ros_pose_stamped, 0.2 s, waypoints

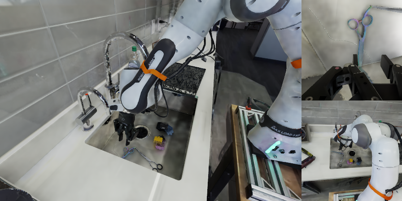R 589 195 110, 1 29 -96, -97 25 7, 43. Camera 337 568 688, 26 -75 -60, -93 -37 5
pose: {position: {x: 0.5889, y: 0.1947, z: 0.1099}, orientation: {x: -0.602, y: 0.785, z: 0.113, w: 0.090}}
gripper: {position: 0.0428}

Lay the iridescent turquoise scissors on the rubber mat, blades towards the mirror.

pose: {position: {x: 0.5906, y: 0.2145, z: 0.0675}, orientation: {x: -0.607, y: 0.781, z: 0.105, w: 0.104}}
gripper: {position: 0.0337}
